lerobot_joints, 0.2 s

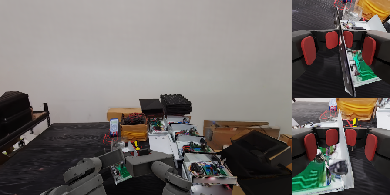R joints 149 -105 18 69 1 -62 -116, 785 68 76, 81 36 -46, 37 -93 -6, 2. L joints -126 -104 159 -104 24 115 -83, 715 192 83, 78 10 -62, 29 -93 22, 2. Torso joints 396. Base. Camera 116 1 606, 96 1 -28, 2 -100 3
{"right_j1.pos": 149.4, "right_j2.pos": -104.9, "right_j3.pos": 17.5, "right_j4.pos": 68.8, "right_j5.pos": 0.9, "right_j6.pos": -62.2, "right_j7.pos": -116.1, "right_grip.pos": 2, "left_j1.pos": -126.3, "left_j2.pos": -103.9, "left_j3.pos": 159.1, "left_j4.pos": -104.2, "left_j5.pos": 23.6, "left_j6.pos": 115.3, "left_j7.pos": -83.5, "left_grip.pos": 2, "t1.pos": 396.3, "forward.pos": 0.0, "left.pos": 0.0, "turn_left.pos": 0.0}

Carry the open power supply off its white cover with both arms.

{"right_j1.pos": 149.1, "right_j2.pos": -105.2, "right_j3.pos": 16.9, "right_j4.pos": 67.3, "right_j5.pos": 0.6, "right_j6.pos": -60.2, "right_j7.pos": -115.9, "right_grip.pos": 0, "left_j1.pos": -125.2, "left_j2.pos": -103.1, "left_j3.pos": 159.4, "left_j4.pos": -104.8, "left_j5.pos": 24.6, "left_j6.pos": 115.5, "left_j7.pos": -84.0, "left_grip.pos": 1, "t1.pos": 396.3, "forward.pos": 0.0, "left.pos": 0.0, "turn_left.pos": 0.0}
